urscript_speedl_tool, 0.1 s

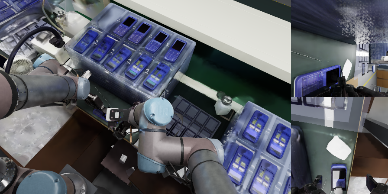R -95 743 285, -43 87 25, -50 0 -86, 88. L -176 779 346, 71 58 -41, 49 -82 -30, 2. Camera 834, 0 88 47, 100 0 0

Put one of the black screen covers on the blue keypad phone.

speedl(in_tool([0.000, 0.000, 0.000, 0.00, 0.00, 0.00]), a=5) # right
rq_move(1) # right
speedl(in_tool([0.000, 0.000, 0.000, 0.00, 0.00, 0.00]), a=5) # left
rq_move(255) # left
